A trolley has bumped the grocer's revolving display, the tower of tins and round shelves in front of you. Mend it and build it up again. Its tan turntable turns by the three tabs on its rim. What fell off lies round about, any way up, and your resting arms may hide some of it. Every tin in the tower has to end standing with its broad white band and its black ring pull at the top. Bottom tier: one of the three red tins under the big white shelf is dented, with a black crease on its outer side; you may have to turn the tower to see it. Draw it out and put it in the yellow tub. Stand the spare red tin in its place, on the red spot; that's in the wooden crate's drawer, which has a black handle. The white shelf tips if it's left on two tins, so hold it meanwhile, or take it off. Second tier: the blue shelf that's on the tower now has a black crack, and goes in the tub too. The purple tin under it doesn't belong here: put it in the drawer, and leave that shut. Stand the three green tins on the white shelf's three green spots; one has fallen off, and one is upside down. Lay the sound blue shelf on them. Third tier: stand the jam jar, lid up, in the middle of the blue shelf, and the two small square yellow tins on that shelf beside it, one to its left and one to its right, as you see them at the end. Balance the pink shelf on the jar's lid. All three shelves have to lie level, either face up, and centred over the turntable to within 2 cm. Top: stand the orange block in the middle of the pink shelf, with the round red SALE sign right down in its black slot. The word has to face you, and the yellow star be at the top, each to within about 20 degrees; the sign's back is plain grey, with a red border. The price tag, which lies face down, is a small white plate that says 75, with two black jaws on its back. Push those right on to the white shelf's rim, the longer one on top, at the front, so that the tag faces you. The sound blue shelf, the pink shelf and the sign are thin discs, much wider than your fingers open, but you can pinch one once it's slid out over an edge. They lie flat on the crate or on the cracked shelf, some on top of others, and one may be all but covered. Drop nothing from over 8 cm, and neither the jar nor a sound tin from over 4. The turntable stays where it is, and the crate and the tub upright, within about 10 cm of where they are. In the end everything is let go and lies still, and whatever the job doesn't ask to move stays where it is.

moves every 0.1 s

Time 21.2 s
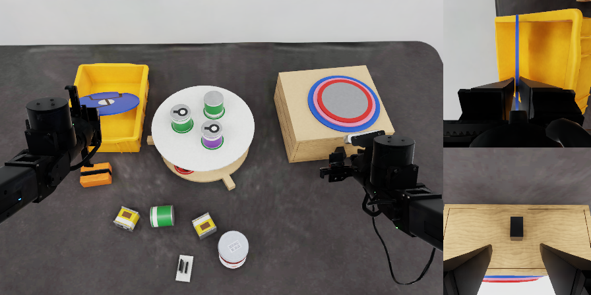C559 R567666347493565576401501490056 L430652365504552585499585448004

L491517502
L493516503500498500497
L497512505
L499508507
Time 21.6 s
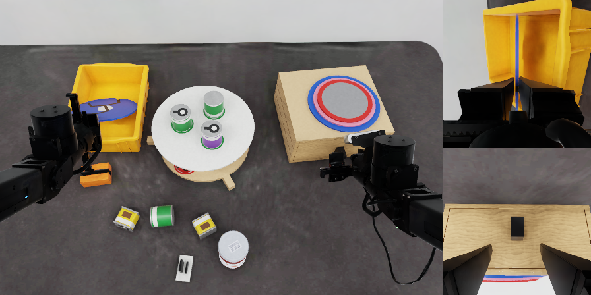C559 R568666347493565576401501490056 L428658366502553585500585447004

L500506506
L500503506
L500502507
L500502507
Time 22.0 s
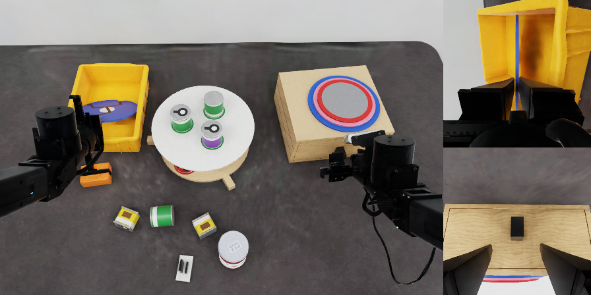C559 R568666347493565576401501490056 L428662368502554584500584446004

L500502507
L500500506
L500498504
L500497503
